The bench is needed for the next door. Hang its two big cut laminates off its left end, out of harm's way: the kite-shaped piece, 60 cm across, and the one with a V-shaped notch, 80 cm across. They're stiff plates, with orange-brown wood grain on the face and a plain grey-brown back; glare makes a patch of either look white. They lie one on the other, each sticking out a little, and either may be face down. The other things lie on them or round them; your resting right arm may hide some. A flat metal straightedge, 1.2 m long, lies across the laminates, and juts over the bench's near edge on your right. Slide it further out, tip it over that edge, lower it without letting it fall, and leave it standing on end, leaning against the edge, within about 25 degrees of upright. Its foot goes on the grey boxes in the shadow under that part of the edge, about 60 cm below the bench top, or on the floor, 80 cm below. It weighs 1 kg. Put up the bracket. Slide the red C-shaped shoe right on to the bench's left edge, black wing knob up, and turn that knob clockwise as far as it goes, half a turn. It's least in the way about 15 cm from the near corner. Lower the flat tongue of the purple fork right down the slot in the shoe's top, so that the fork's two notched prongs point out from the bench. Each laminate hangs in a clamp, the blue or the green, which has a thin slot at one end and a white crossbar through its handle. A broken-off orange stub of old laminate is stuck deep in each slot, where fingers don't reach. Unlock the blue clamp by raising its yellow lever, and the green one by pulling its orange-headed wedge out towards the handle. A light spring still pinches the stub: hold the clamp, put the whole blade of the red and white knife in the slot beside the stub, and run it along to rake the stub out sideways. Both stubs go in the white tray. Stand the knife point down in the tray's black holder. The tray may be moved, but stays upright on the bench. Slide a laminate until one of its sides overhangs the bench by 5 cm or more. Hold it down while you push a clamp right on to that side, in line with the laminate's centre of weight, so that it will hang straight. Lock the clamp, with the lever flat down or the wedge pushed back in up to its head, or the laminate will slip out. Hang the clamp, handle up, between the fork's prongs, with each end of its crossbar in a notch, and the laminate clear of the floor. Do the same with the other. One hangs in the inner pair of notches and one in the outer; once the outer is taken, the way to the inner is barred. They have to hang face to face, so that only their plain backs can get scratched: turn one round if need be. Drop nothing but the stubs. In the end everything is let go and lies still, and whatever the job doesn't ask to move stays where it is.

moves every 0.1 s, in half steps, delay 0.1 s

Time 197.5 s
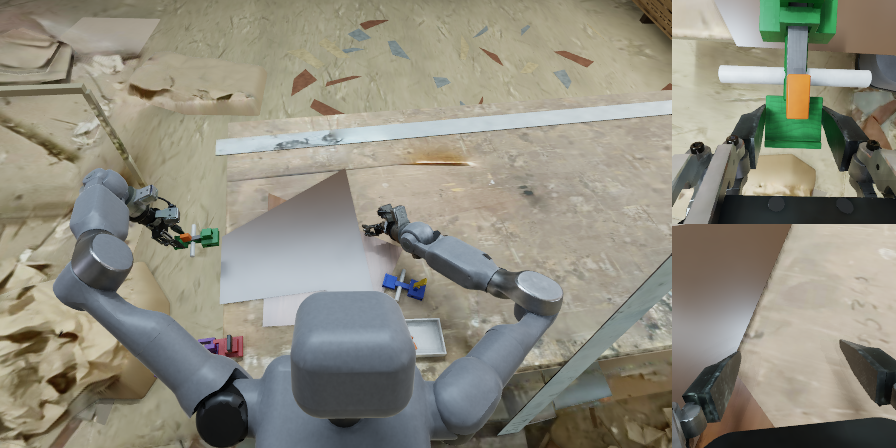C555 R541780450465565567587497549086e628703337 L386752409537593507519500402046e394653326

R511508478
R510508483e508488493
R509506490e504488499
R509510494
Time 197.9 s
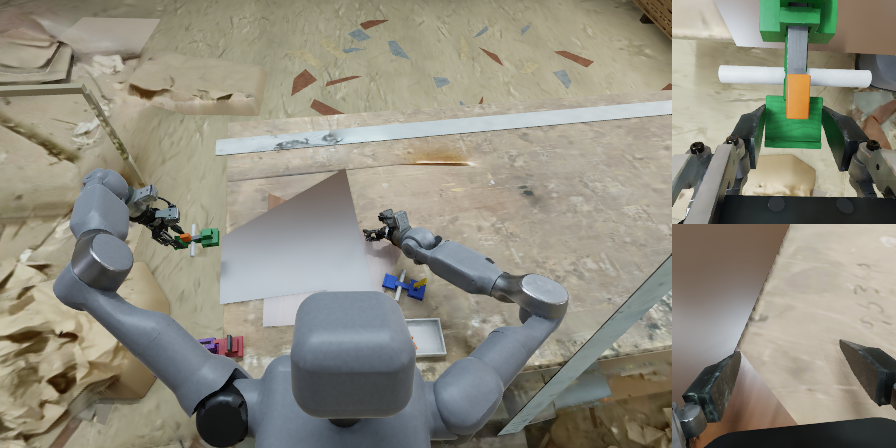C555 R542781447464566566587498549086e630703335 L386752409537593507519500402046e394653326

R508512499
R507518497
R507516497
R508510499
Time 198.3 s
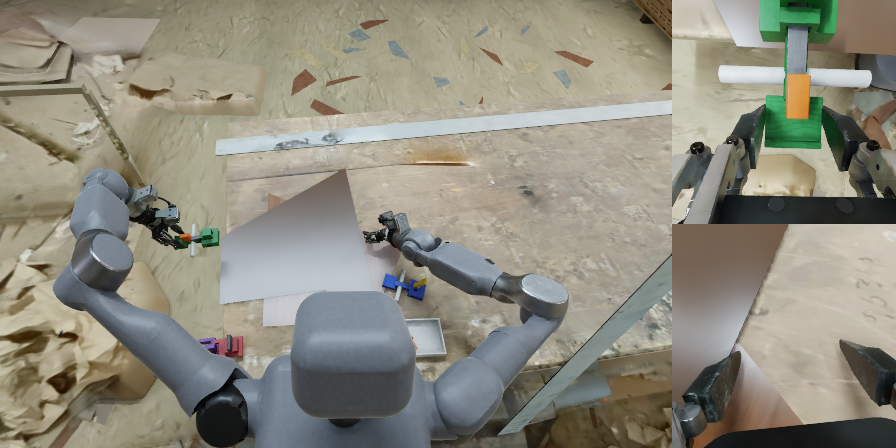C555 R542783446464566566587498549086e630702335 L386752409537593507519500402046e394653326

R507506501
R507504501
R507504501
R507504501
R507504501
R507504501
R504502500
hold
